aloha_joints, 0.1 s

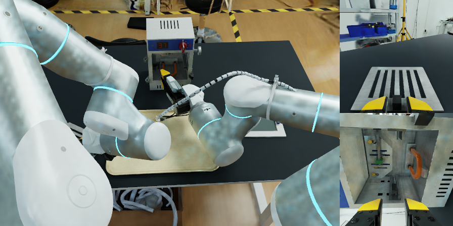R joints -68 58 -34 110 140 49 -69, 835 19 116, 92 38 -1, -1 0 -100, 32. L joints 137 36 7 121 120 1 112, 614 314 13, 40 76 -52, 88 -47 0, 26. Camera 76 26 857, 62 -3 -79, -4 -100 1
[2.393, 0.622, 0.116, 2.113, 2.098, 0.020, 1.948, 0.19, -1.180, 1.015, -0.599, 1.929, 2.450, 0.862, -1.203, 0.23]

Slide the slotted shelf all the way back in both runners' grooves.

[2.393, 0.619, 0.118, 2.111, 2.098, 0.020, 1.947, 0.00, -1.180, 1.015, -0.599, 1.929, 2.450, 0.862, -1.203, 0.23]
